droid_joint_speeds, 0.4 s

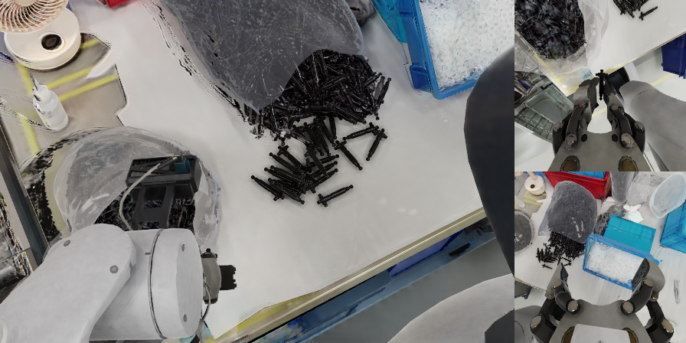R joints -60 -23 102 -123 -14 12 80, 450 -333 259, 75 24 -62, 31 -95 1, 121. L joints 115 22 -138 -137 -37 31 -58, 291 169 165, 20 -27 -94, -45 -88 15, 7. Camera 91 210 843, 38 -20 -90, -47 -88 0

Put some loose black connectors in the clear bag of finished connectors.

[0.00, 0.00, 0.00, 0.00, 0.00, 0.00, 0.00, 0.00, -0.15, -0.80, 0.22, 0.17, 0.34, -0.14, -0.35, 1.00]
